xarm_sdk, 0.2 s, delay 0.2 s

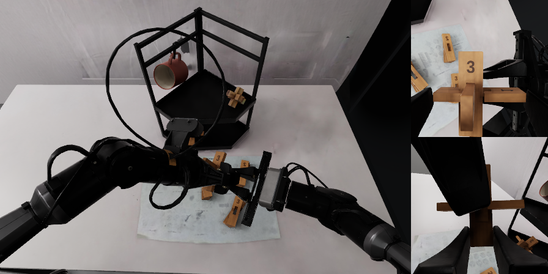R 233 -38 233, 38 91 -14, 90 -34 26, 24. L 227 -9 266, 29 -64 -71, -43 -75 50, 99. Camera 10 2 715, 57 2 -82, 2 -100 -1
right.set_servo_cartesian([232.6, -37.8, 233.2, 118.9, -73.1, 129.4])
right.set_gripper_position(205)
left.set_servo_cartesian([227.4, -9.0, 266.4, 145.1, -29.3, -10.8])
left.set_gripper_position(845)

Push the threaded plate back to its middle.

right.set_gripper_position(98)
left.set_servo_cartesian([238.2, 0.3, 257.5, 144.8, -29.2, -10.4])
left.set_gripper_position(846)
